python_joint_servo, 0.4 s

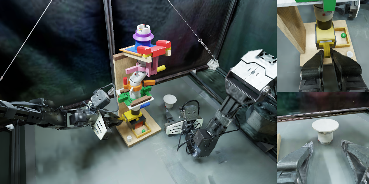R joints 0 42 33 102 -89 -14, 209 -185 30, 98 -17 -8, -17 -98 0, 53. L joints 42 13 41 61 -35 -35, 215 59 77, 8 -86 -50, -100 -9 0, 11. Camera -225 189 633, 67 -32 -67, -42 -91 1
right.servo_j([0.008, 0.733, 0.579, 1.781, -1.552, -0.244])
right.gripper.move(0.053)
left.servo_j([0.727, 0.231, 0.719, 1.069, -0.615, -0.617])
left.gripper.move(0.011)

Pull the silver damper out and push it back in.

right.gripper.move(0.054)
left.servo_j([0.717, 0.243, 0.703, 1.063, -0.613, -0.629])
left.gripper.move(0.008)
